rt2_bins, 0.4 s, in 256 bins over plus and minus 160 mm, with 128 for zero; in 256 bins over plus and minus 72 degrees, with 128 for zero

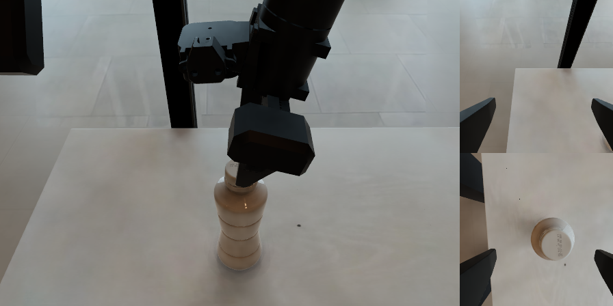R 341 12 230, -2 26 -96, 100 -5 -3, 86. L 350 249 337, 78 0 -62, 0 -100 -1, 86. Camera 62 28 491, 72 0 -70, 0 -100 0

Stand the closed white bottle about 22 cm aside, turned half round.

0 139 124 107 128 128 133 0 128 128 128 128 128 128 0
